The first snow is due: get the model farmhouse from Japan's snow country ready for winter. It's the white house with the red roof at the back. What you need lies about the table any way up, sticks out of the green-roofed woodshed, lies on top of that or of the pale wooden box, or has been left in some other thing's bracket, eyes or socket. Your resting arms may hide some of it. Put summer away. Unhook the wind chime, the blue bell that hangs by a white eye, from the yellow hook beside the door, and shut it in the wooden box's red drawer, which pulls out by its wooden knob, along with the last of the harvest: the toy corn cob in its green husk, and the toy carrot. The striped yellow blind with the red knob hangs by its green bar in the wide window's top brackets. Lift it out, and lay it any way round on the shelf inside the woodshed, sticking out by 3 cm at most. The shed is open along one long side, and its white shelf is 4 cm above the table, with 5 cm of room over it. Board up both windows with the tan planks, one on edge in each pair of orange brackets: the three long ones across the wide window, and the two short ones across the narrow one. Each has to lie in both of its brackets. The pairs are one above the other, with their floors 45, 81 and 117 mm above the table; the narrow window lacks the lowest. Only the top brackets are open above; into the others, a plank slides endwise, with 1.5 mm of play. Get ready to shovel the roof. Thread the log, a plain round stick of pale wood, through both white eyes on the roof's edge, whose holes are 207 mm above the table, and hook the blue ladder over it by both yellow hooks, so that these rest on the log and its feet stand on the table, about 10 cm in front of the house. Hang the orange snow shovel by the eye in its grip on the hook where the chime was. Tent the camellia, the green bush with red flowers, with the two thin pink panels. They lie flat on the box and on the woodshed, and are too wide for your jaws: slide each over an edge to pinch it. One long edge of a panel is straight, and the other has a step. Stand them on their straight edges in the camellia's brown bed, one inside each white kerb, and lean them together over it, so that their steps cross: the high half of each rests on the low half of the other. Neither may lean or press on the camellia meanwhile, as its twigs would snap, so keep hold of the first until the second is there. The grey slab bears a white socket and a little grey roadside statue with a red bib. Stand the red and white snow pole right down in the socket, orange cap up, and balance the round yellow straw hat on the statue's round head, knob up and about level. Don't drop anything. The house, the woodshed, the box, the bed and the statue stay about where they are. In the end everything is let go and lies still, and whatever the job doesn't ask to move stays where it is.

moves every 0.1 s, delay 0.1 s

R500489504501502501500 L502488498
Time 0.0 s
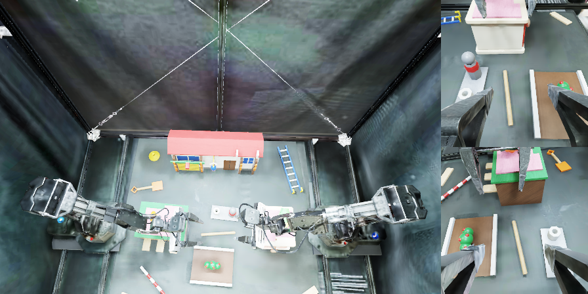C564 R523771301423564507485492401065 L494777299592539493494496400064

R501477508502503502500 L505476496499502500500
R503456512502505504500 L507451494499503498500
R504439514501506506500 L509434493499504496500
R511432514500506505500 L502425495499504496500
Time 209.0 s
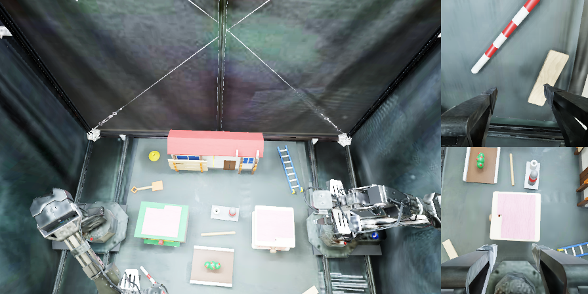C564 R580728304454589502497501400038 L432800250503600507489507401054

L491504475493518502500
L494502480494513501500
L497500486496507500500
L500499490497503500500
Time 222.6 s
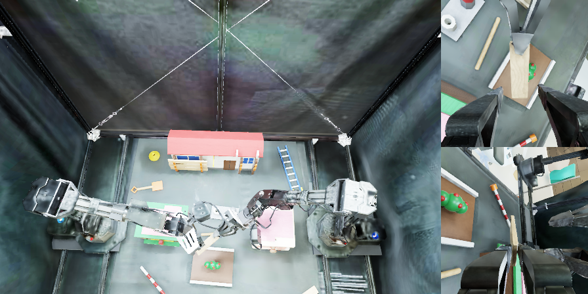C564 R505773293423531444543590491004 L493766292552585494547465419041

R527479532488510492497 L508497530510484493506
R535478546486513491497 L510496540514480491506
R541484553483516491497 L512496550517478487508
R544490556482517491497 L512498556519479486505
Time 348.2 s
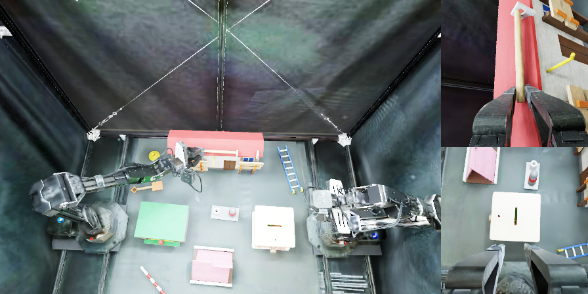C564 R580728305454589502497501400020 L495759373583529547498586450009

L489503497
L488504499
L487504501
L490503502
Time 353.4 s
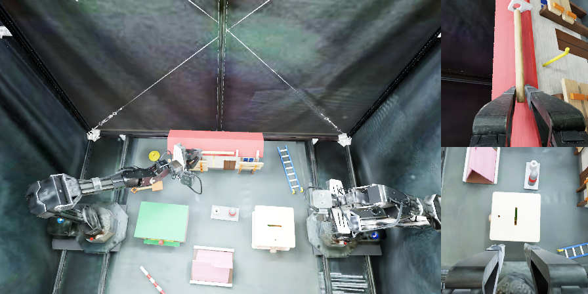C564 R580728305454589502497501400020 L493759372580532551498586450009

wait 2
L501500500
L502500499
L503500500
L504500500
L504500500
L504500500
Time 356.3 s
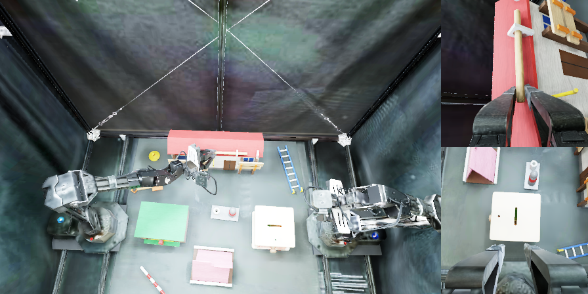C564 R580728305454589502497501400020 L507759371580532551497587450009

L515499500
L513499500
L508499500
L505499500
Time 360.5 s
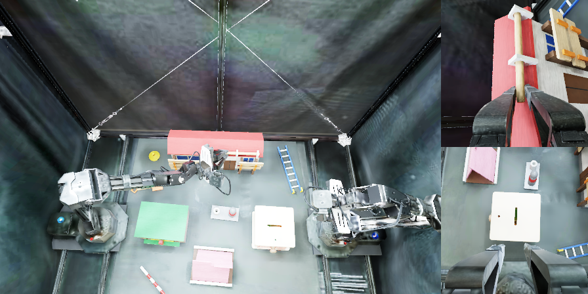C564 R580728305454589502497501400020 L518759371580532551497586450009

L504501500
L503500500
hold
hold
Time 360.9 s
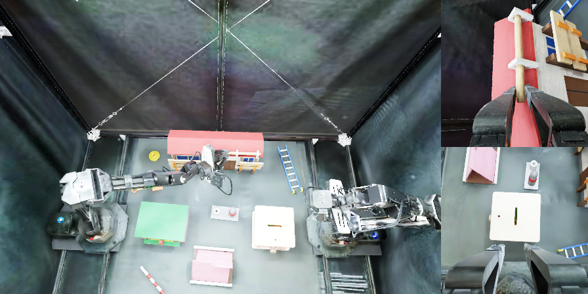C564 R580728305454589502497501400020 L519759371580532551498586450009

hold
hold
L506500500
L511500500
L513500500
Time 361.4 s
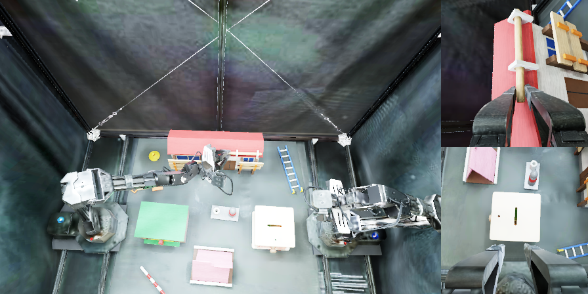C564 R580728305454589502497501400020 L521759371580532551497587450009

L511499500
L506500500
L502500500
hold
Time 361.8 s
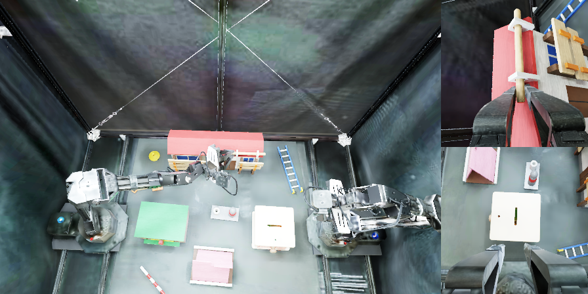C564 R580728305454589502497501400020 L523759371580532551497587450009

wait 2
R501508508504495498500 L500500500500500500514
R502517517509491496500 L500500500500500500508
R504531531514484493510 L495498497500500500505
R506541539516479490510 L490497493
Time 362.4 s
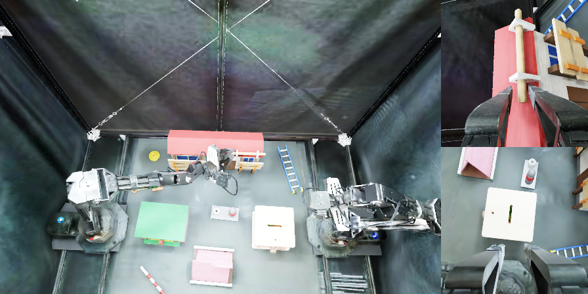C564 R581733310457590506511512401024 L524759371580532552498587450017

R507547545516477488513 L484495489
R507549545515475487508 L480492486
R506551545513473486511 L481492486
R506552546511472485507 L483493489
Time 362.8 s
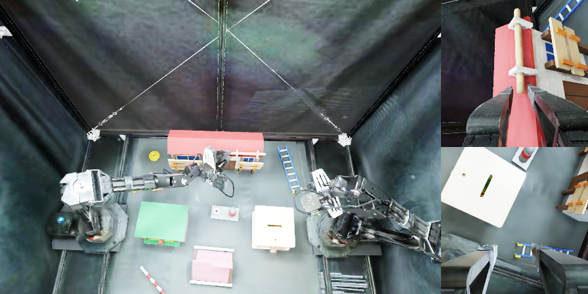C564 R583749326468594514545528415040 L519757368580532552498587450016

R507552546508471485511 L489496493
R508552546507471484507 L493499496
R508552546505470485511 L495500498
R508553545503469485508 L495500498
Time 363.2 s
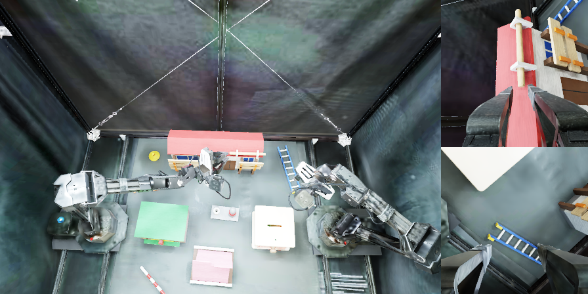C564 R584766343480597514579524443053 L517756366580532552498587450016

R508553546501469487511 L496500498
R509553545499469488508 L496500498
R509553545497469489505 L497500498
R509552545496469490500 L498500498
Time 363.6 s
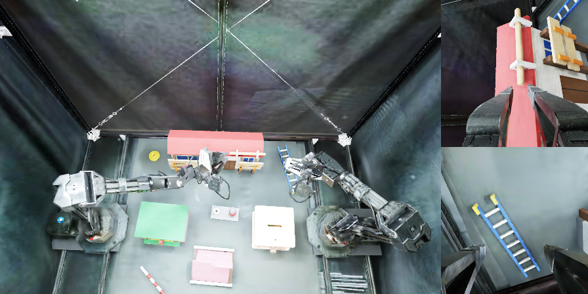C564 R587785359492599508598510480064 L516756366579532552498587450016

R506543542496472493500
R505535537496476495500
R503524528497483497500
R502516521498487498500
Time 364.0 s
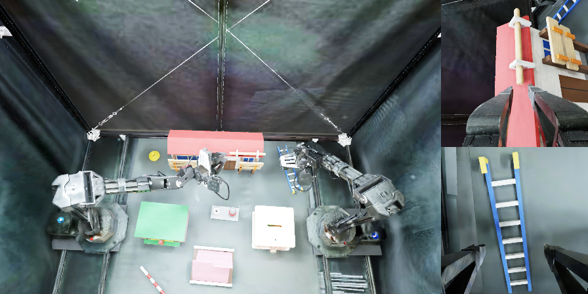C564 R589800372497600500599502511064 L516756366580532552497587450016

R500506512500493499500
R500499506
R500496503
R500495502
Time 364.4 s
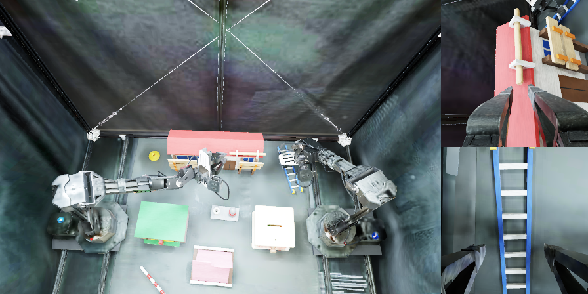C564 R589803374499600499599502516064 L516756366579532552497587450016

R500495502
R500495502
R500496501
R500496501
R500497501
R500497501
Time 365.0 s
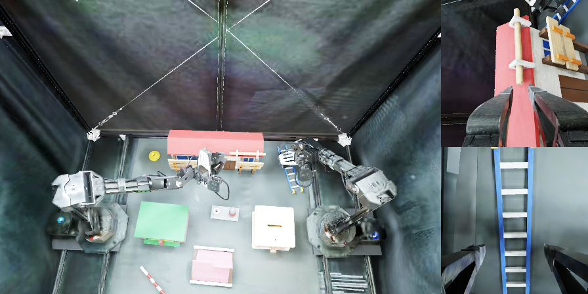C564 R589802375499600499599502517064 L516756366579532552498587450016

hold
hold
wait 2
R500509500499500502500
R500517501499500505500
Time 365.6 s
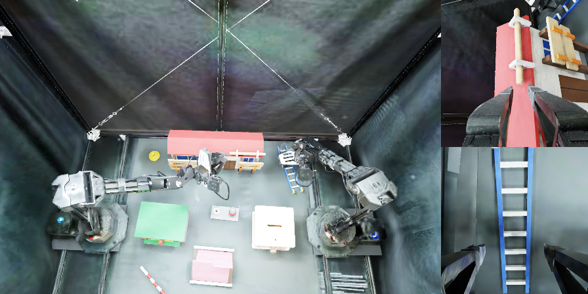C564 R589802375498600500598502518064 L516756366579532552498587450016

R501522499498501504500
R502524496497501502500
R501521494
R501519493
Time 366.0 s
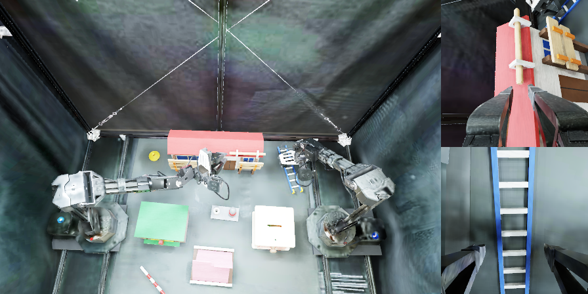C564 R588807377493600500598507518064 L516756366579532552498587450016

R502516493
R502514494
R502511493498500499495
R502509493498500499495
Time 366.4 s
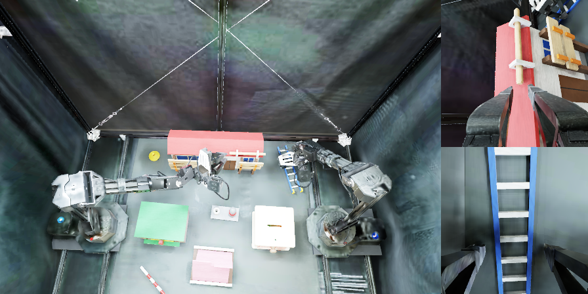C564 R588810377493600501598507518063 L516756366579532552498587450016

R502507493498500499490
R502507493497500499490
R502507493498500499490
R502505494498500499490
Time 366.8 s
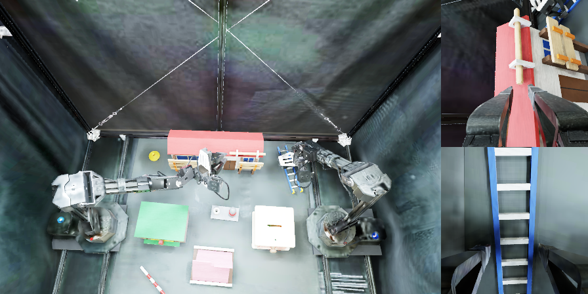C564 R588811376493600500598507518049 L516756366579532552498587450016

R501503496499500500490
R500502497499500500490
R499502497499500500490
R499502497499500500490
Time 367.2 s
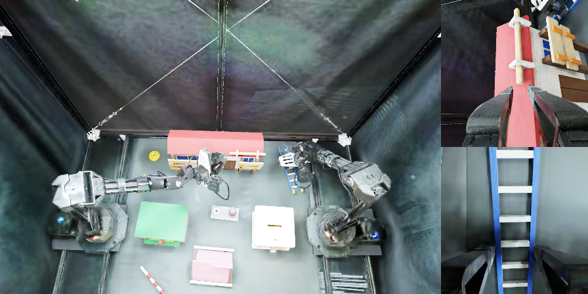C564 R589811376494600500598506517041 L516756366579532552498587450016

R499502497499500500495
R499502497499500500495
R499502497499500500495
R499502497499500500505
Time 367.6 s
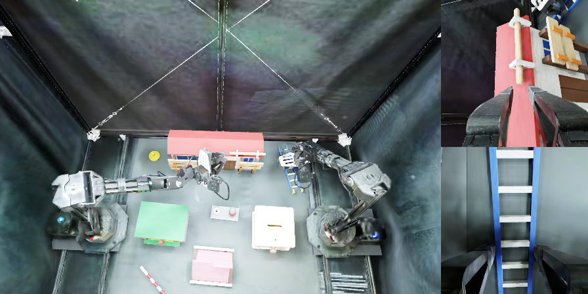C564 R589811376494600500598506517041 L516756366579532552498587450016

R499502497
R499502497
R499502497
R499502497
R499502497
R499502497
R499502497
R499502497
R499502497
R499502497
R499502497
R499502497
R499496497 L497492493501498497500
R499489497 L494484486502496494500
R499478498 L488475471503490489500
R499469501 L484470461503486485500
R497462496498500502500 L487471451503484481540
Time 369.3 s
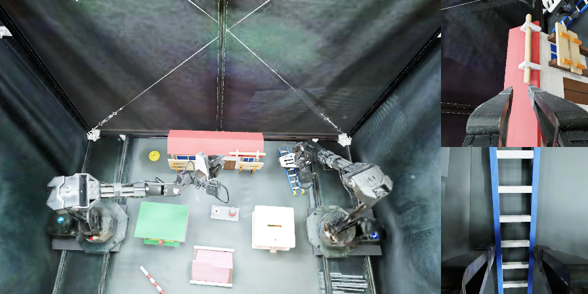C564 R589807373494600496598506517041 L513748358577521561513588453016

R495458489494501503500 L490474446502483478540
R492455474486502505500 L498480444505488476528
R489453463480502507500 L506485444509492475508
R486451457478501509500 L518490457514496474500
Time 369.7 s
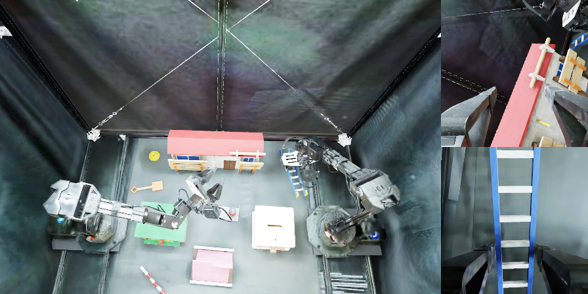C564 R587795363490597479598513514041 L510740339569496572545581461057

R483451456478500510500 L526493469518498473500
R475453457479501511500 L533499480519499473500
R469454459480501512500 L538503484519499473500
R457458466482502512500 L534504485516500476500
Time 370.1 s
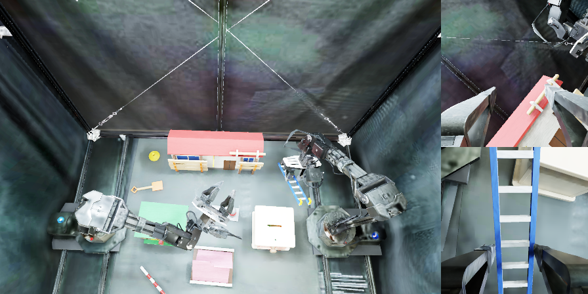C564 R580780347479585453596528507041 L520738328560460569571567477057

R448461471483503512500 L529505486513500479500
R441463480484503511500 L520504488509501484500
R438465487483503509500 L515504490506501488500
R437465493482502509500 L508502495504501494500
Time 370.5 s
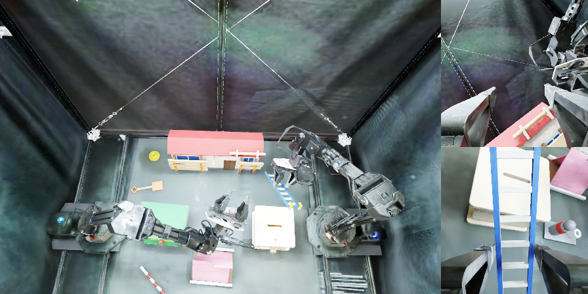C564 R562769338467570437592539496041 L528739323550440562583553483057

R436464495481501509500 L505502499502500498500
R437462498479500510500 L502501502
R438461499478499511500 L502501502
R446464499480498511500 L502502503
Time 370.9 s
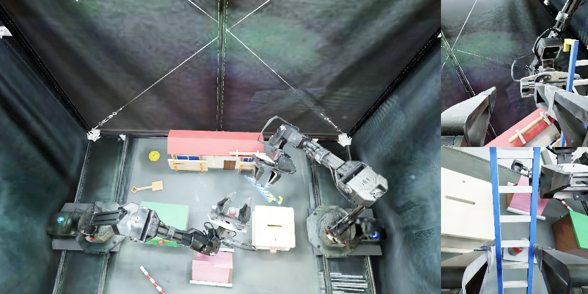C564 R541758336461548421588545484041 L528739322550439561584551483057

R454466500482498510500 L502502503
R467472501487499508500 L501501503
R476476501490499507500 L500501502
R486483502495500505500
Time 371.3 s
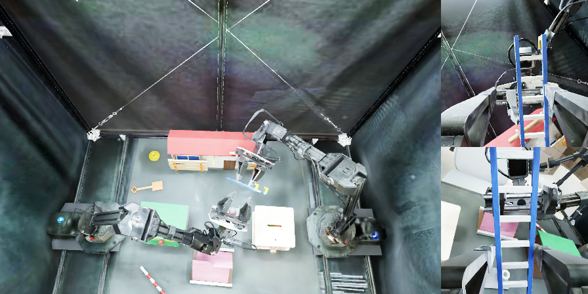C564 R528751336459529413584549477041 L529740323549438561584551484057

R493488502499500503500
R497490501
R498491501
R498491501
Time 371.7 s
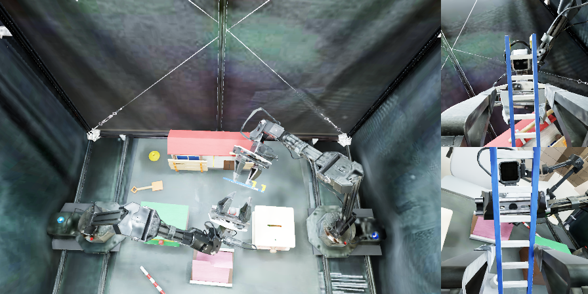C564 R527750336459527413584549476041 L529740323549438561584551484057

R498491500
R499493501
R499495500
R500496499
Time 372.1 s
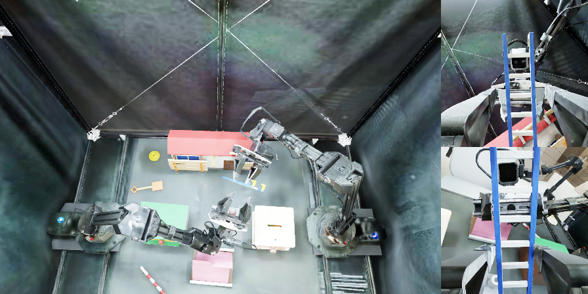C564 R527749337459527413583550476041 L529740323549438561584551484057

R500497499
R500497499
R500497500
R501498500
hold
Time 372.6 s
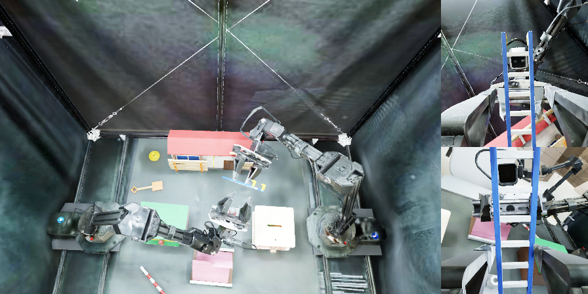C564 R526748337459527413583550476041 L529740323549438561584551484057

hold
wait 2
L505494507500500499500
L510487514499501498500
L511485518
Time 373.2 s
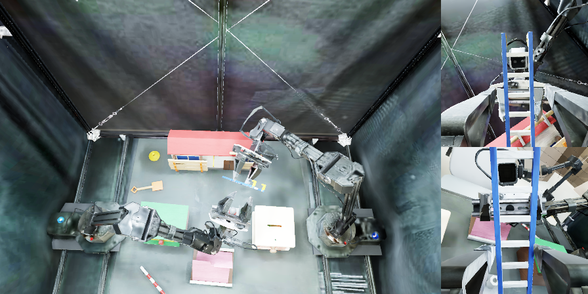C564 R527748336459527413583551477041 L530738324549438561585550483057

L510486519
L508487514
L506488509
L503491505
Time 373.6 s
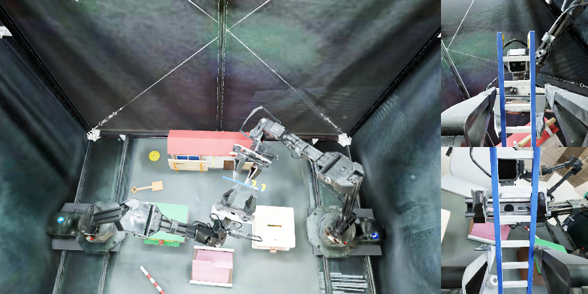C564 R527748336459527413583551477041 L533735330549438562585550483057

L501493502
L500495501500500499492
L499495501500500499492
L499496501500500499484
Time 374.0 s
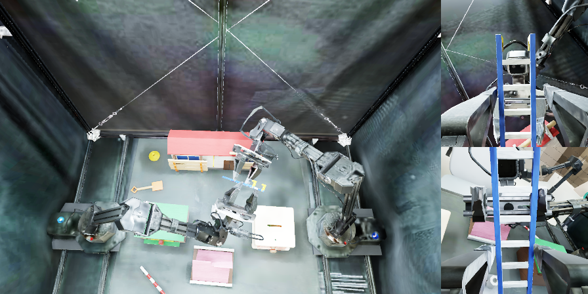C564 R527748336459527413583551477041 L534735330549438561585550483050

L499496502500500499484
L500498501500500500484
L500498501500500500484
L500498501500500500492
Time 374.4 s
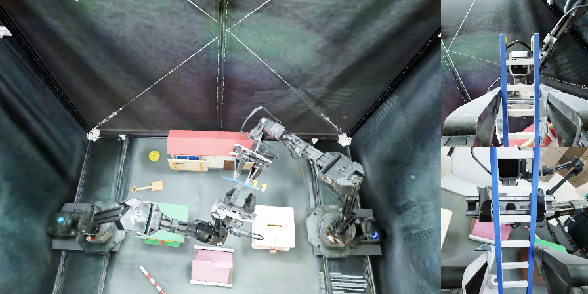C564 R527748336459527413583551477041 L534734330549438561585550483043

L499498500500501500492
L499498500500501500492
hold
hold
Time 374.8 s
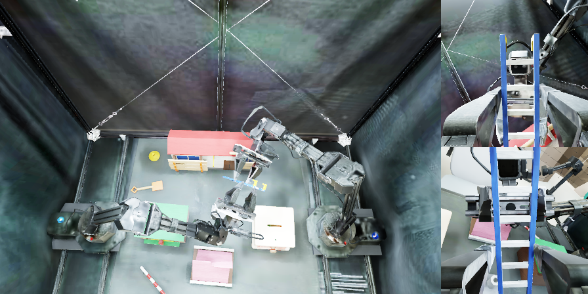C564 R527748337459527413583551477041 L534734330549438561585550483043

hold
hold
hold
hold
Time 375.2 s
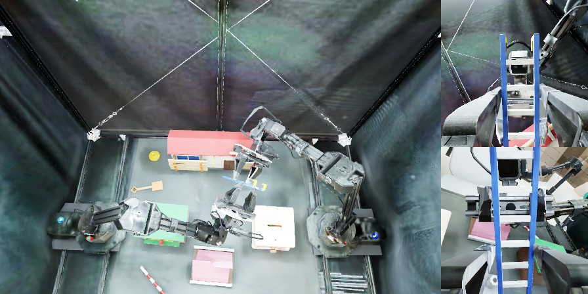C564 R527748337459527413583551477041 L534734330549438561585550483043

hold
hold
R499500499500500500514
R499501500500500500514
R505497509500499500509
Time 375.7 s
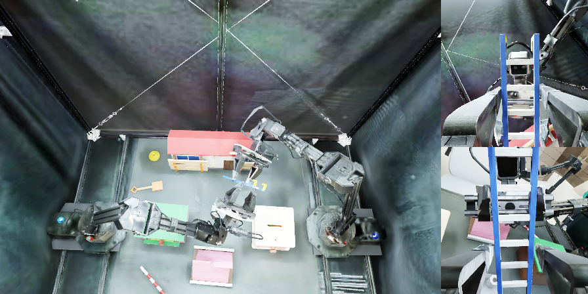C564 R526748336458527413583551476053 L534734330550438561585550482043

R511493521
R517491531500502499500
R521489535500505498500
R525490517501512492500
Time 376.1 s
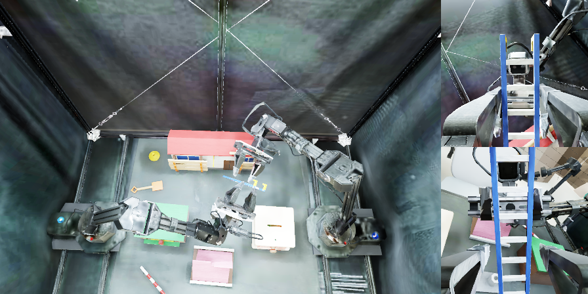C564 R530745342458527413583549475054 L534734330550438561585550482043

R528490499502519487500
R534486482503525484500 L501508507495496497490
R537486476503528482500 L501514514490493495490
R539487475503530481500 L503527525482490491490
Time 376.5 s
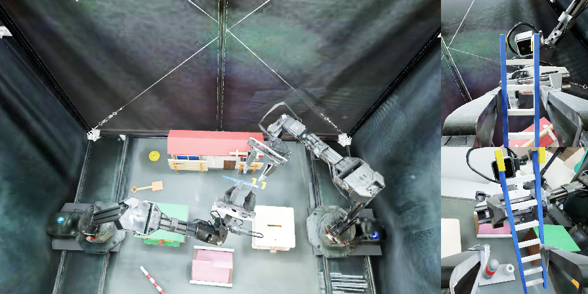C564 R540741337443537427582534453054 L533734333545440566587546483043

R538490475503530480500 L505539533477488489490
R538490475502530480500 L506544538473487487490
R538492475502530480500 L505545543471486486490
R537489471503528481500 L502550552469485486490
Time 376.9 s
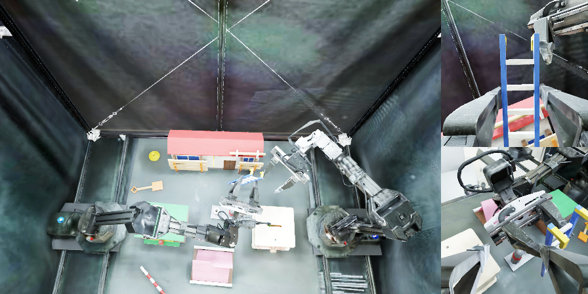C564 R553736327431555452565515425055 L534745343526458587595527485043

R536492473503528480500 L502548550470487485490
R535493474502528480500 L504542539474491486490
R535493474502528480500 L505536531478493487490
R534494476502527480500 L504527523484495491490
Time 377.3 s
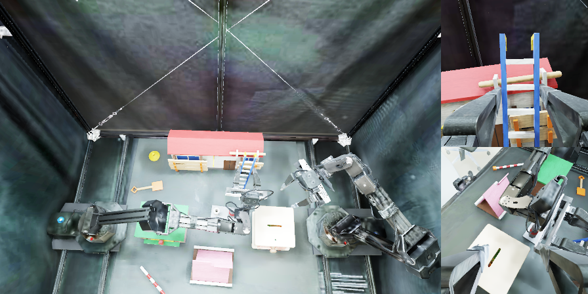C564 R566733316434572478535503406055 L535758358508486599600506493043

R531492478503525481500 L503521517489497493490
R525491484504520484500 L503513510494499497490
R520491488505516487500 L503508504
R514492494504512490500 L503505501
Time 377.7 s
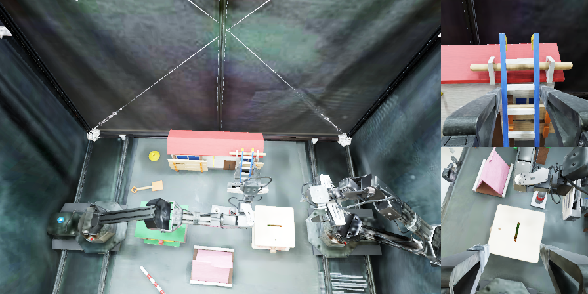C564 R577731306447585494507498400055 L535763362504496600600499496043

R510493496504510492500 L503505501
R505495501504508494500 L503504501
R502495501504505495500 L503504501
R498496504503503497500 L502503501
